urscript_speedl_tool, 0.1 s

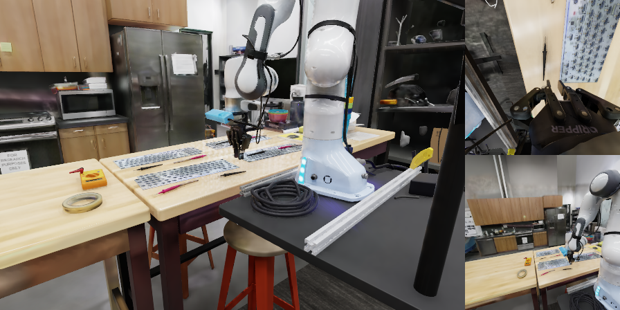R 22 297 977, 3 100 0, -52 1 85, 26. Camera 358, 0 29 96, 100 1 0

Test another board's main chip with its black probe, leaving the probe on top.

speedl(in_tool([0.071, -0.028, 0.038, 0.00, 0.00, 0.00]), a=5)
rq_move(178)
